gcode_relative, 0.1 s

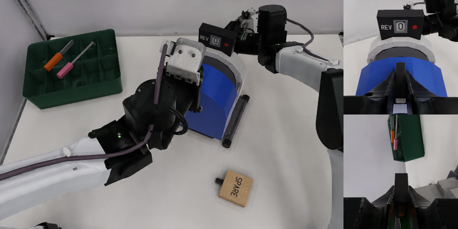R 529 -32 158, 39 88 -26, -10 -24 -97, 16. L 342 -10 278, 92 -40 -6, -40 -92 0, 12. Camera -3 6 703, 50 7 -86, 4 -100 -5

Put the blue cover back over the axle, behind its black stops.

T1 G91 G1 X0.0 Y0.0 Z0.0 A0.0 B0.0 C0.0 S3.2
T2 G91 G1 X0.8 Y-0.5 Z-1.0 A0.0 B0.0 C0.0 S0.0
